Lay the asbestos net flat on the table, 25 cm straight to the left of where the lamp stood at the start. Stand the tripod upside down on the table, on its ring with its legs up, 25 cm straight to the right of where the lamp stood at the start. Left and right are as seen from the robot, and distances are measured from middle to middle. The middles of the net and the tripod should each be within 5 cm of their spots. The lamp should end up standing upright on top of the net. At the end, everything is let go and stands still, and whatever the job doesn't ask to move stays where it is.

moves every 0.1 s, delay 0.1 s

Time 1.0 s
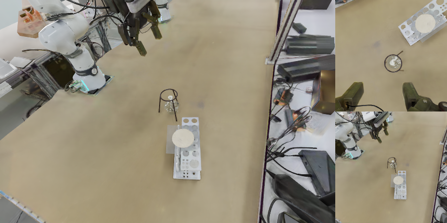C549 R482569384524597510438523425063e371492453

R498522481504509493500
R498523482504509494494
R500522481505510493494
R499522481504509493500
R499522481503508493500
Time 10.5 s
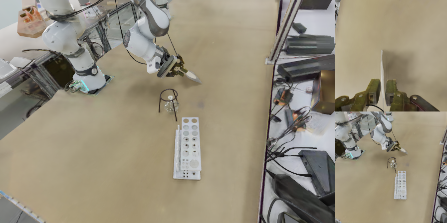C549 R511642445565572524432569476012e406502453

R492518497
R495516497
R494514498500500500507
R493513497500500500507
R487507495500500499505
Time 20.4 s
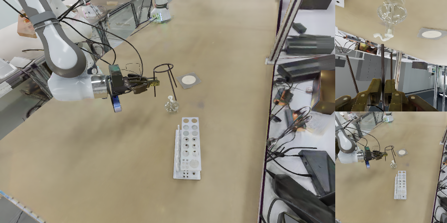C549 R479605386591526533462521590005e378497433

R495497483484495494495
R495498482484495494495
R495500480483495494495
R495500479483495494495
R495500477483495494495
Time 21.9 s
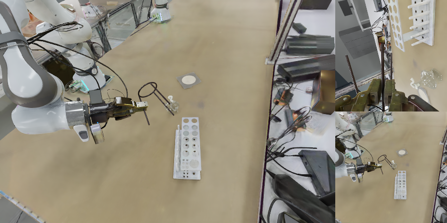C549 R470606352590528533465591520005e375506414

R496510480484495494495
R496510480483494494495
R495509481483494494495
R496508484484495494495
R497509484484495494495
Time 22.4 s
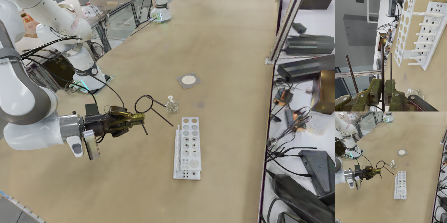C549 R468611342590529533475596486005e374513406

R497512486483494494495
R498512486483494494495
R498513488484495493495
R497513489484495493495
R498513491483494494495
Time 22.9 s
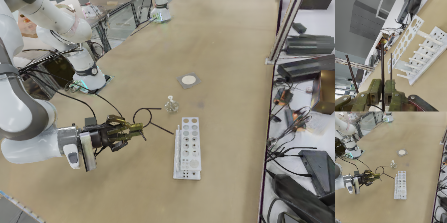C549 R466617335590529533488588455005e373519400

R499513491483494494495
R500513493484495494495
R499515494484495494495
R499516495483495494495
R501514495483495494495
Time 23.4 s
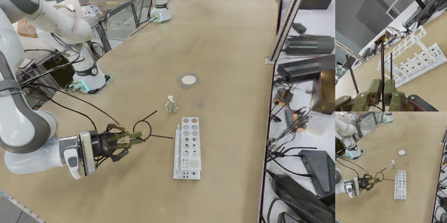C549 R465624331590529533504570429005e372525395

R501515497483495494495
R500515498483495494495
R500514498483495494495
R501513498484494494495
R501513499484494494495
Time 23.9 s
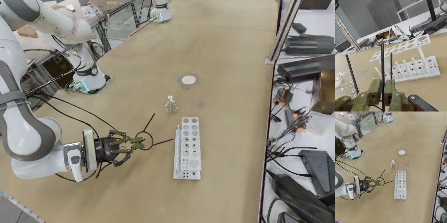C549 R465630330590529533519542411005e371529392

R501513499483495494495
R501512500483495494495
R501511500483495494495
R497511499491497497495
R491511497
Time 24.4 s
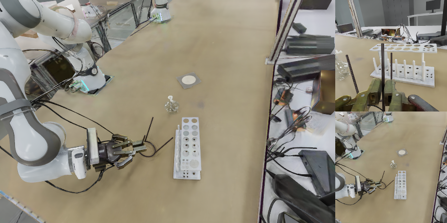C549 R465636330590530533531512406005e371533389

R488510496
R487513497
R489516498
R491516499
R493515500
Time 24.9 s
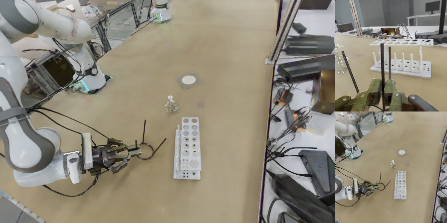C549 R459640328590529532530511405005e368536388

R497511501
R497509501
R497509501
R495511500
R496511501
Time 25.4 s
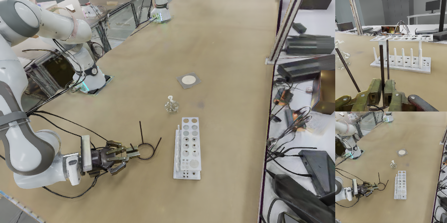C549 R457642328590529533531512405005e368538387

R497510501
R498509501
R499508501
R500507501
R500506501
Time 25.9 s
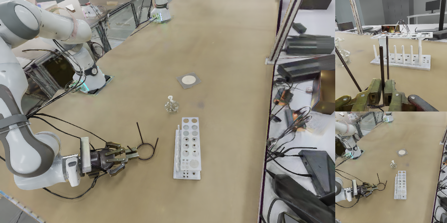C549 R456644327590529533531512405005e367539386

R500506501
R500505500
R501503500
hold
hold
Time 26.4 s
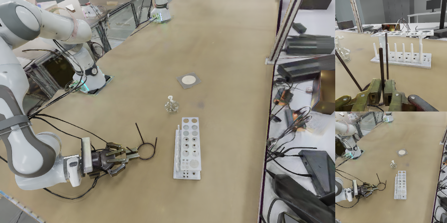C549 R456646328590530533531511406005e367540386

hold
R500500500500500500514
R500500500500500500514
R500500500500500500513
R500497500500500499507
R499497499
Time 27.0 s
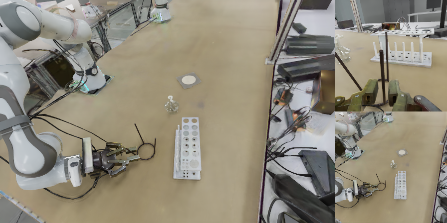C549 R456646328589530533531511406018e368540386

R499497500
hold
hold
hold
hold
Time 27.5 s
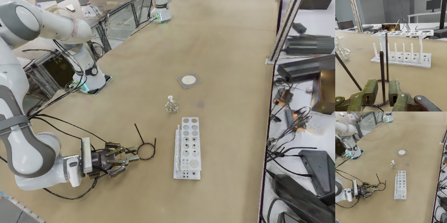C549 R456646328590530533531511406019e367539387

hold
R497485499498500502509
R494470498496499503509
R491455498493498504519
R491453499493497505513
R497458506493493505521
R503461512493488505515
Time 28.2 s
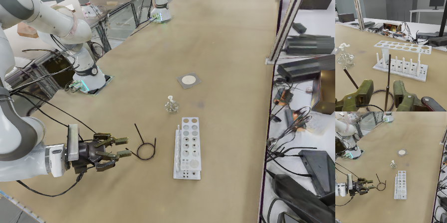C549 R452624327586539534536502407040e369526394

R512475518495484504511
R516486520496482503500
R518495520497482503500
R518495519497482503500
R518494520496482503500
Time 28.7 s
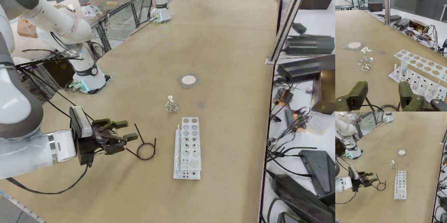C549 R460615337571547553561497421051e374522397

R518495520496482503500
R518497521497482503500
R519499521497482503500
R519501521497482503500
R519502522497482503500
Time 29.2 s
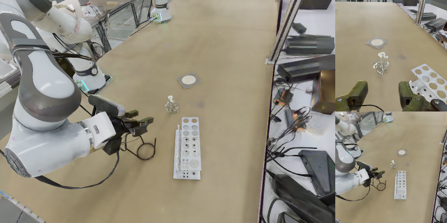C549 R470613350548553570584495446051e383527395

R519505522496482503500
R519509523496482503500
R511506513498490502500
R511508512498491501500
R511510516498488501500
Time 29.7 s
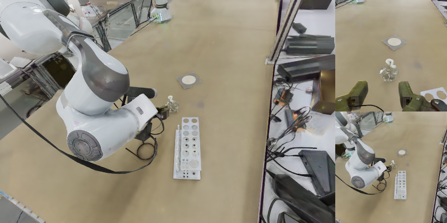C549 R480616362525559577596496472051e394534394

R514511517498488503500
R517513515497489503500
R509510512498490501500
R511511514498490501500
R510509510498493502500
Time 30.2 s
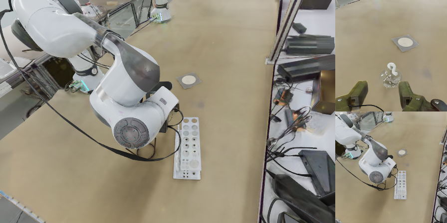C549 R486621371507562578600498493051e403540395

R506506506498495501500
R503504504499496501500
R505506507499495501500
R507506506499495501500
R505505504499497501500
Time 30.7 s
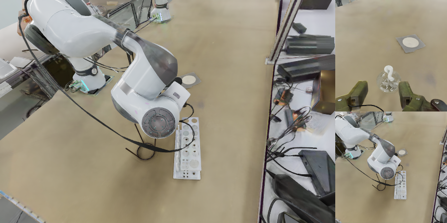C549 R490624376498564577600499503051e408544396

R502503502499497501500
R502503503499497501500
R504504504499497501500
R503504503
R501502500
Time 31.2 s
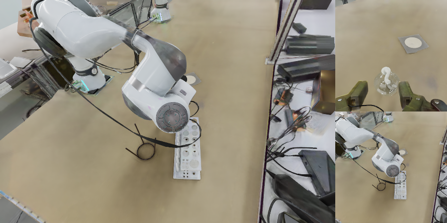C549 R492626378494564576600500508051e411547397

hold
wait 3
R498511509499499500500
R497520519
R497526527499499500493
R497522527499500500493
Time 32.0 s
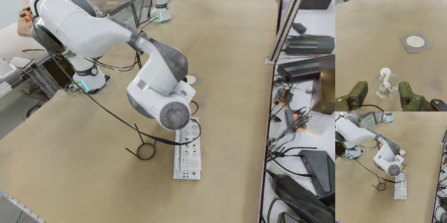C549 R491631383492565576600501509050e411544398

R498511515500500500495
R498508511500501500493
R499509510500501499493
R499508509500500499460
R500503504500500500463
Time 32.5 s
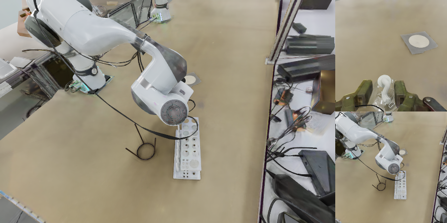C549 R490638392492565576600501509036e410539399

R500498498500501500464
R499500499500500500471
R500501500500500500476
R500501500500500500476
R500501500500500500476
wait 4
R500492500
R500482500
R500472500
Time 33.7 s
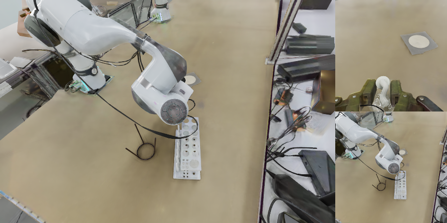C549 R491637392492565576600501509024e410538400

R500468501
R499481501
R499494501
hold
R501497500
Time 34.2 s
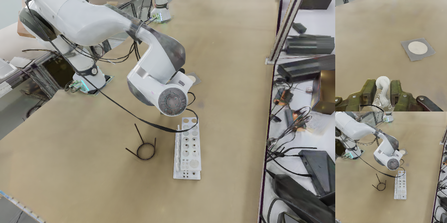C549 R490629392492565576600501510024e408535401

R501495500
R500497500
hold
hold
hold
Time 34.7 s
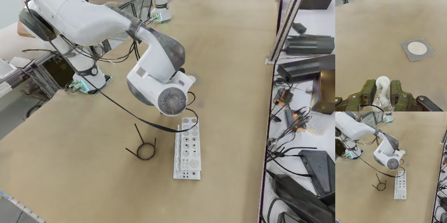C549 R490628392492565576600501509024e408534401

hold
R507499514
R513499527
R511501525
R509501523
R510500525
R513500532
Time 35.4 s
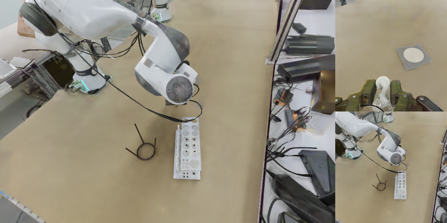C549 R496628403492564576600501509024e409531404

R515501533
R514500531
R513501530
R513500531
R514500532
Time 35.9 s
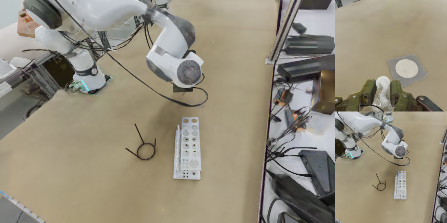C549 R503628420492564576600501509024e412527409

R513500531
R513501531
R514501531
R514500531
R514502530
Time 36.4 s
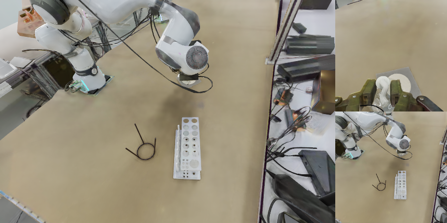C549 R511627437492564576600501509024e415526414

R513504528
R511505524
R508509518
R505512511
R504513508
